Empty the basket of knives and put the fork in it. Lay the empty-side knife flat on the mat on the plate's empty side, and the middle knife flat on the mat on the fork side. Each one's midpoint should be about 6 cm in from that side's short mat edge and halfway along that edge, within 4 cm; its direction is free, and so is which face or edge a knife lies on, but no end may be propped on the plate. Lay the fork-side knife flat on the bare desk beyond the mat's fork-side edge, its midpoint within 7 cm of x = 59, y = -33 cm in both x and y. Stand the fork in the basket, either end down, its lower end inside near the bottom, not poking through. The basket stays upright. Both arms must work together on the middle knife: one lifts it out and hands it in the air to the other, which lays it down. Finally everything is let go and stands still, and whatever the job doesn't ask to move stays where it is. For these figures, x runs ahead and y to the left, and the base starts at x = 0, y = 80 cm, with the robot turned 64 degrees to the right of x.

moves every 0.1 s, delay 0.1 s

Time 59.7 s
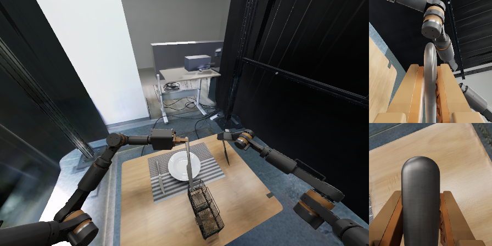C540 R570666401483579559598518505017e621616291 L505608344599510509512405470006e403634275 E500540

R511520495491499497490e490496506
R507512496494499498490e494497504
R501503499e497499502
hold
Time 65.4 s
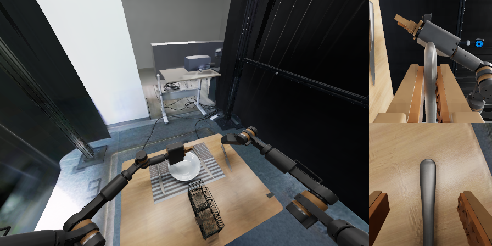C540 R575669394485587547599514506040e617619290 L515647366592501540501400501006e413637269 E500540

R444473468501488501500e487509494
R438466459502486502500e485510493
R438460451502486503500e484511492
R444457447503486503500e482511491
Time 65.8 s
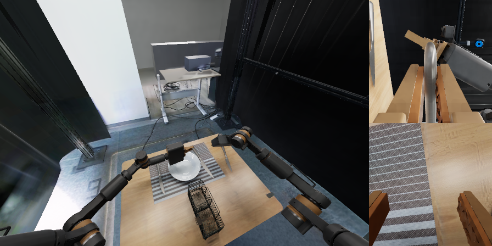C540 R551656378475586545596516524040e612623287 L515647366592501540501400501006e413637269 E500540

R453457447504486503500e482511490
R463460449504488503500e484509491
R473465455504491502500e486507492
R482474467503493502500e489505494
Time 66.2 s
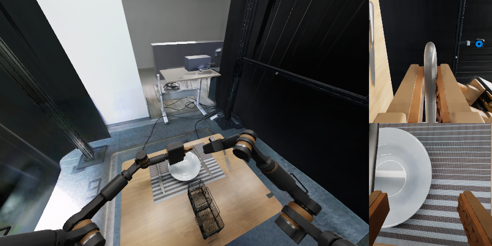C540 R533639355464582543589517543040e605627284 L515647366592501540501400501006e413637269 E500540

R490484481502496502500e494503496
R496494493e498501498
R499500499
hold
